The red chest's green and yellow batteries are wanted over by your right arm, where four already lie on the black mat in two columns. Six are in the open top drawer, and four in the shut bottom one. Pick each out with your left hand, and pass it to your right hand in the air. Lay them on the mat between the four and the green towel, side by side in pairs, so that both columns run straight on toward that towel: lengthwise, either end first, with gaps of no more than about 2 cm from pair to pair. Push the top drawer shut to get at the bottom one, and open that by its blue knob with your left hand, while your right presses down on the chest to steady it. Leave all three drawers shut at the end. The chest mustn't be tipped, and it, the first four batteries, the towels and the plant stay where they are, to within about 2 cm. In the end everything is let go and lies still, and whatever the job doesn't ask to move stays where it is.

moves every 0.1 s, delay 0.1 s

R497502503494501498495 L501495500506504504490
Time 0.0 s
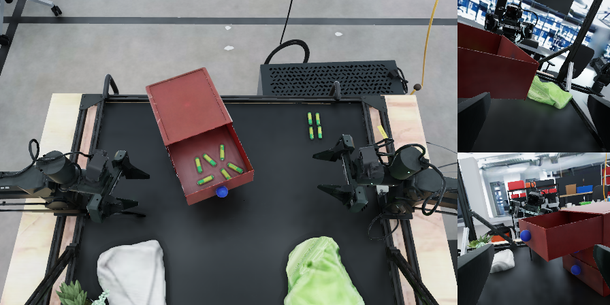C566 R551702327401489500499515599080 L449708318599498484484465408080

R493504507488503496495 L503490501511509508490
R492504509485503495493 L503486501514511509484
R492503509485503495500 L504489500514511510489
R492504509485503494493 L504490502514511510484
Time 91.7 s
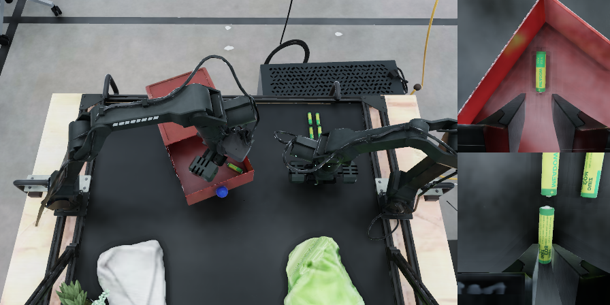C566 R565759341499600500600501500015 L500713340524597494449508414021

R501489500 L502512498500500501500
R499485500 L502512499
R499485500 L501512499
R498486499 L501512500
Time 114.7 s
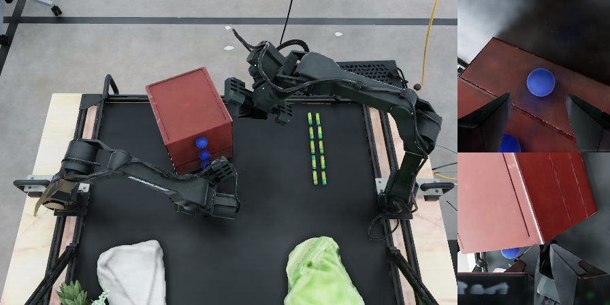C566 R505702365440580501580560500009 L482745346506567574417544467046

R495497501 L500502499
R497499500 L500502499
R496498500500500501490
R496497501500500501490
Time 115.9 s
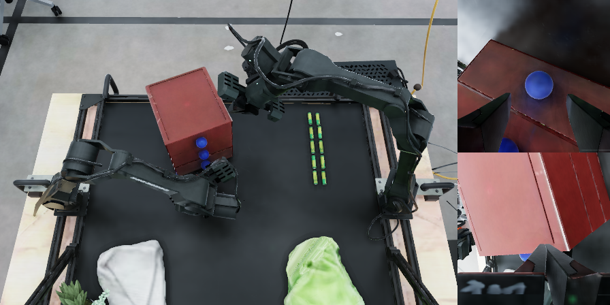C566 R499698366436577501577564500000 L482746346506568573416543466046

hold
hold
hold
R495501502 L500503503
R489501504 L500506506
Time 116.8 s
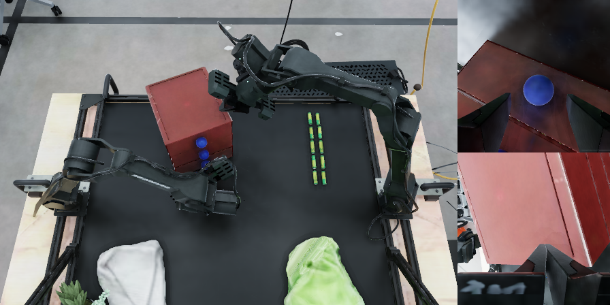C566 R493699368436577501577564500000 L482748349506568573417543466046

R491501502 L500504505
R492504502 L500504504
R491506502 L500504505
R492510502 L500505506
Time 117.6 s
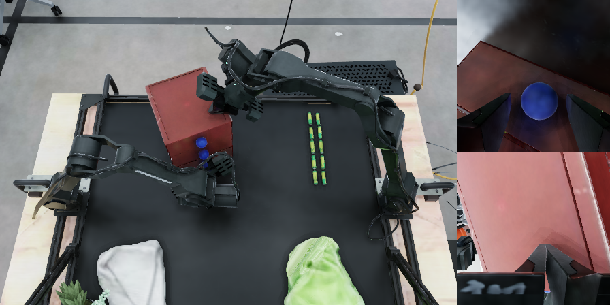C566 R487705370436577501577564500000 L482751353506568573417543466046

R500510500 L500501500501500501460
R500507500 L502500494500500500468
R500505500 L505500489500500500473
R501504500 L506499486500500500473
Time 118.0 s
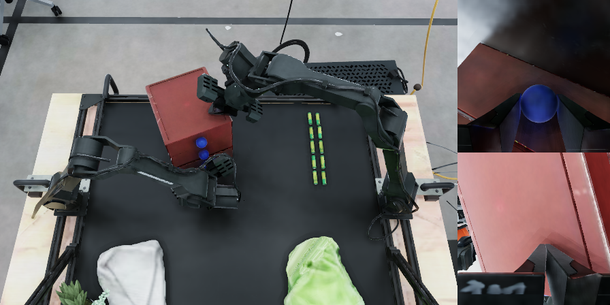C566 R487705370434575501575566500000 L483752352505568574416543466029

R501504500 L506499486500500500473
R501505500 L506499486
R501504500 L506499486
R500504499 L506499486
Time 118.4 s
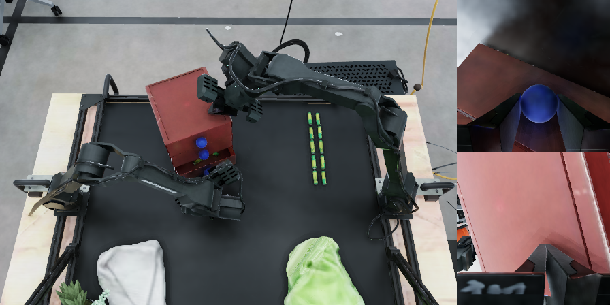C566 R487705370434575501575566500000 L485752346505567574416543466029

R500504499 L505499488
R501503500 L505500487
R501504501 L506499487
R501504500 L506500486
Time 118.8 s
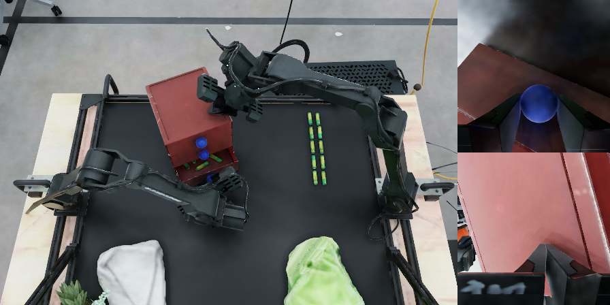C566 R487705370434575501575566500000 L487752341505567574416543466029

R500504500 L506500486
R500504500 L506499486
R501503500 L506499485
R501504501 L505499486
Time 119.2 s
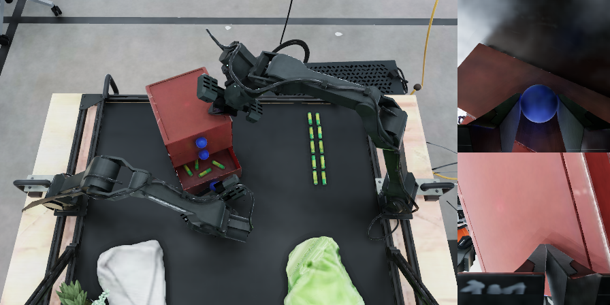C566 R487705370434575501575566500000 L489752336505567574416543467029

R500504500 L505499487
R501504500 L505500488
R501503500 L505499487
R501504500 L504499488
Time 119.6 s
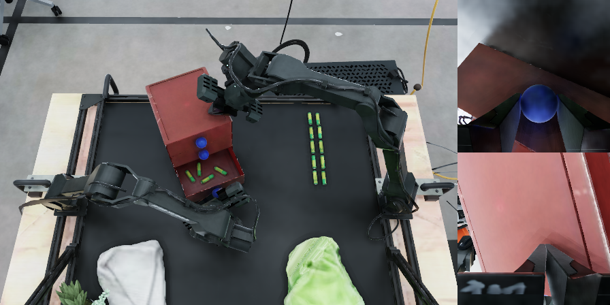C566 R487705370434575501575566500000 L491752331505567574416543467029

R501504500 L504500489
R501503500 L504499491
R500504500 L504499491
R500504500 L503499492
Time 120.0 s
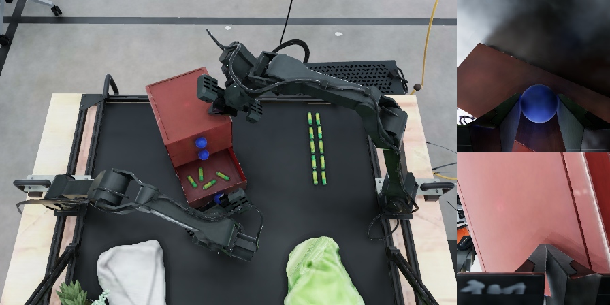C566 R487705370434575501575566501000 L493752327505567574416543467029

R501504500 L503500493
R501504501 L503500493499500500490
R501504500 L502499494
R501504500 L502499495
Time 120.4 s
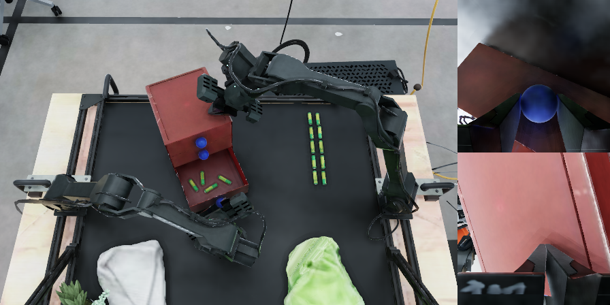C566 R487705370434575501575566501000 L494752324505567574416543467029

R500504500 L502500495
R500504500 L502499494
R501504500 L502499495
R501504501 L502500496
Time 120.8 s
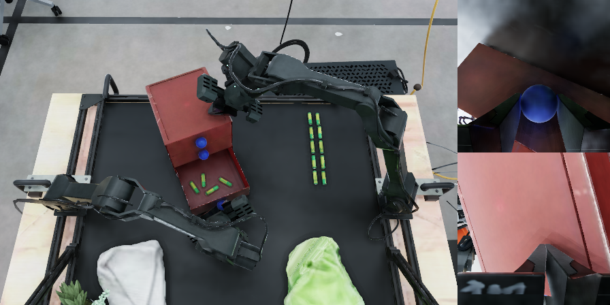C566 R487705370434575501575566500000 L495752322505567574416543467029

R501504500 L501499496
R501504500 L502499496
R501503500 L502500495
R500504500 L502499495
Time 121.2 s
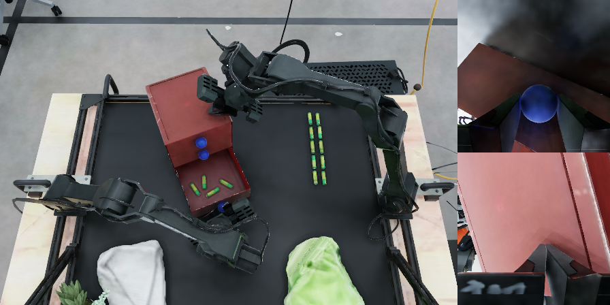C566 R487705370434575501575566501000 L495752321505567574416543467029

R500504500 L502499494
R501503500 L502499495
R501503501 L501500497
R500504500
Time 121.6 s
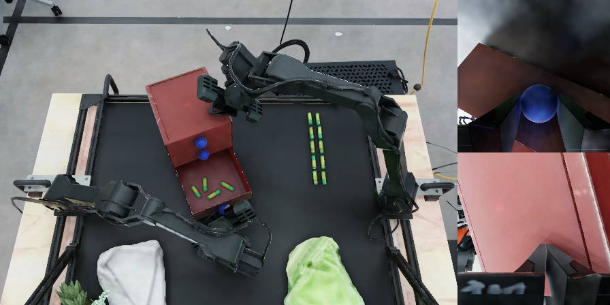C566 R487705370434575501575566501000 L496752319505567574416543467029

R501503500
R501504500
R501504501
R501504500
R500504500
R500504500
R501503500
R501504500
R501504500
R501504500
R500504500
R500504500 L501500499
R500503500 L502500497
R501504501 L501499497500500500519
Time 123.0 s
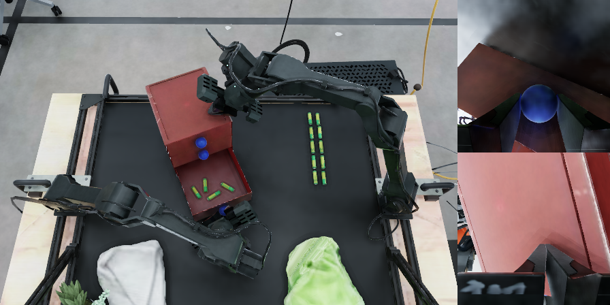C566 R487705369434575501575566501000 L496752318505567574416543467029

R501503501 L500499499500500499519
R501499500499500499514 L500500500500500500516
R502493500499500499506
R504488500500500500505
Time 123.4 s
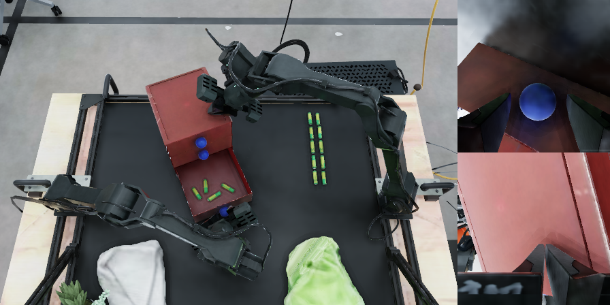C566 R487705369435576501576565500004 L496752317505567574416543467046

R505489500 L500500501
R508489498500500501508 L499495499498501500500
R512492497500500501507 L498490496496503501500
R514494496 L497487494494504501500
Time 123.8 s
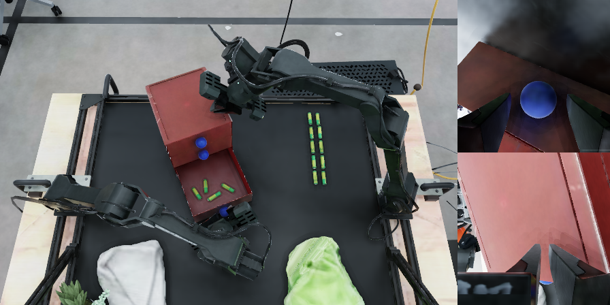C566 R490702369436577501576564499009 L496750317505569573416542466046

R509496498 L498491495496503501500
R509499497500500501506 L500491498495503501500
R511502496500500501506 L500490499493504502500
R514503496 L500488499492505502500
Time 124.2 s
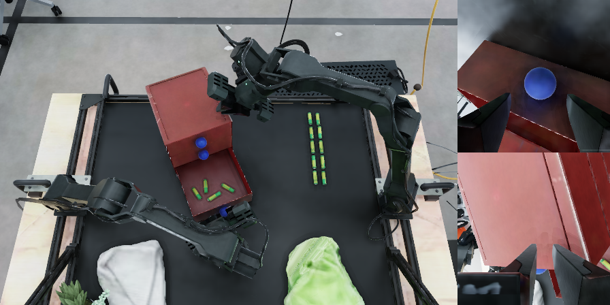C566 R494701367435576501576565499015 L495746315507574567413538467046

R513503496 L500489499493505502500
R512503496500500501505 L500490502491506502495
R512503496500500501505 L501490503489507502495
R512504496 L501490504489507503500
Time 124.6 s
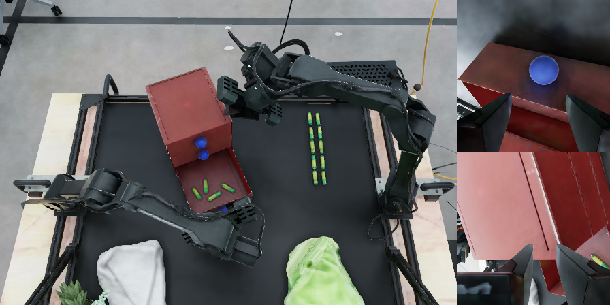C566 R499703366435576501576565499019 L495742315509582557410531470043

R512505495501500501500 L499492506490507503495
R512505495501500502500 L496496508489507503495
R512505495 L496497509489507503500
R511505495500500502500 L496499509491506502500
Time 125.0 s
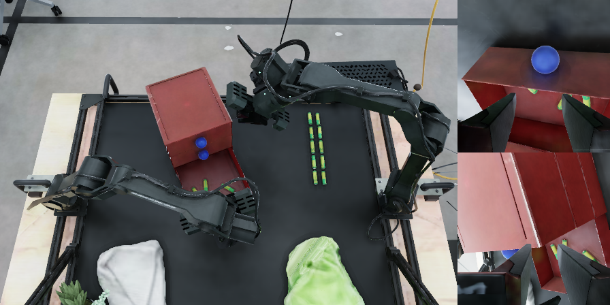C566 R505706363434575501575566499021 L495739318510591540406522474037

R511506494 L494502509493505502500
R511506494500500502500 L493504509494504502500
R511505495 L494504508495504502500
R510506495500500502500 L494505509495503501493
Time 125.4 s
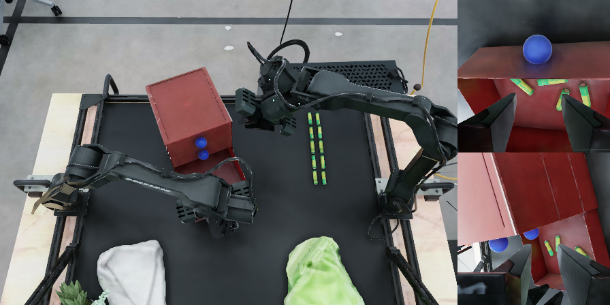C566 R509708361432574501574568499021 L493739322509594532404517478037

R510506494500500503500 L494505509495503501493
R510506493 L494505508495503501500
R510506494500500502500 L494505508495503501500
R510506494 L494506508495504502500
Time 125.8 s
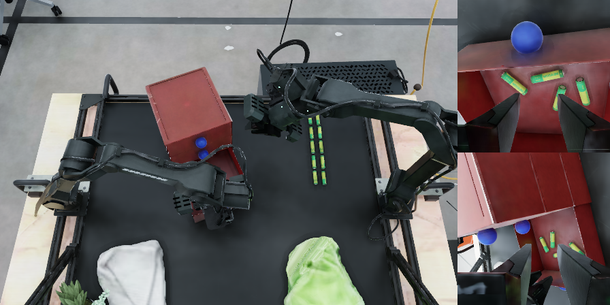C566 R514711359430572501572570499021 L490742325509597524403514481031

R510507494501500502500 L494505508495504502500
R510507493500500502500 L494506508495504501500
R510507494500500503500 L494506508495503501500
R510506495 L495505506496503501495
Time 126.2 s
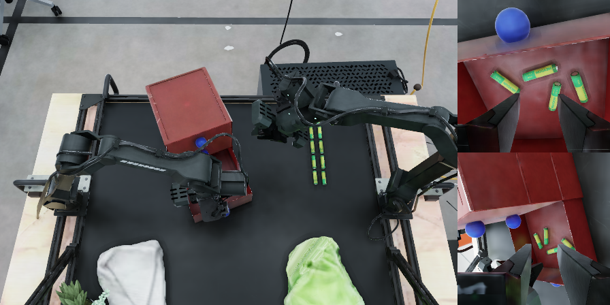C566 R517714356429570501570571499021 L488744328508598518402511484031

R509507495 L496503505497502501495
R508505494500499502500 L497502504497502501500
R507505495 L497502504
R507504496500500502500 L498502503498502500500
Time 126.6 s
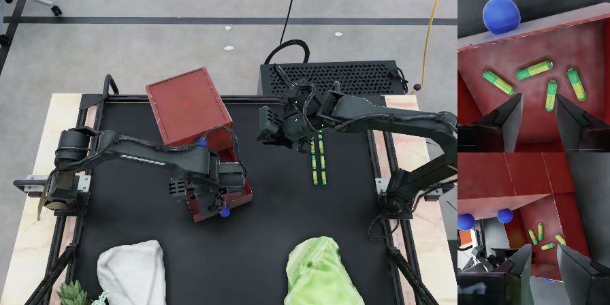C566 R521717354428569501569572500021 L486745330507599513401508486026

R504501498 L499501501
R504501498 L499501502498501500495
R504502498 L497502504498501501495
R505504497500500501500 L497503504497502501500
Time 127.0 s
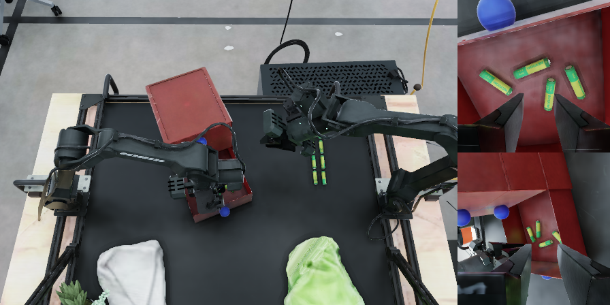C566 R523718353427568501568573499021 L485745331506599510401508488023

R505502497 L497503503498502501500
R504502498 L497502503498502500500
R503501498501500502500 L497502503
R503502498 L498502503498501500500
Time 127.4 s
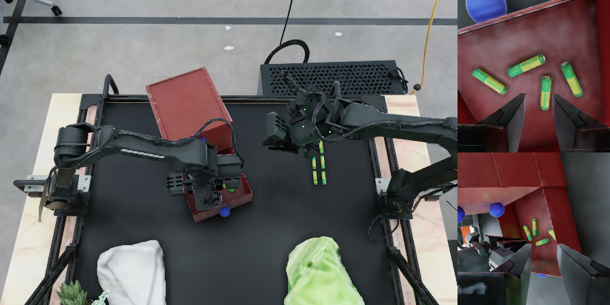C566 R525720352426567501567574500021 L484746333506600507401507490022

R503502498 L498502503
R504501498 L498502503498501501500
R504501498 L498502503
R503502498 L498501503498502500500
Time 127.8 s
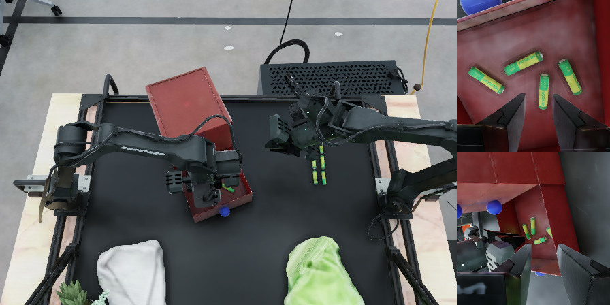C566 R526721351425567501567575500021 L483747334505600505401506491022

R503501498500500502500 L498502503
R503502498 L498502503498501501500
R503502498 L498502503498501501500
R503502498 L498502502
